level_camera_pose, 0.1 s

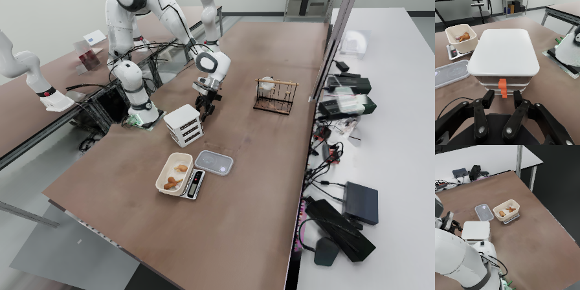R -179 666 792, -50 76 -40, -63 0 78, 48. Camera 744, -8 76 65, 99 10 0
R455666448450576460437500578048

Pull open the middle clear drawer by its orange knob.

R455666448450577460438500578048
